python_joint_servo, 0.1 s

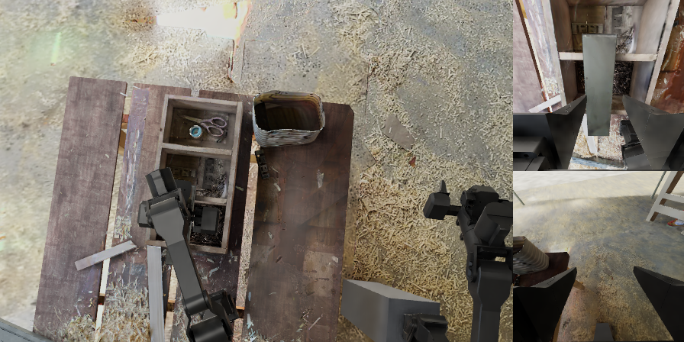R joints 0 69 74 -45 0 1, 351 -262 294, 77 -1 -64, -2 -100 -1, 86. L joints 26 85 74 -79 -1 26, 224 373 161, 0 1 -100, 0 -100 -1, 54. Camera 186 195 1480, 13 1 -99, 10 -100 1
right.servo_j([-0.005, 1.210, 1.297, -0.779, 0.002, 0.018])
right.gripper.move(0.086)
left.servo_j([0.459, 1.486, 1.299, -1.374, -0.011, 0.460])
left.gripper.move(0.054)

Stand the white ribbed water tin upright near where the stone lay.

left.servo_j([0.453, 1.490, 1.307, -1.373, -0.007, 0.469])
left.gripper.move(0.055)
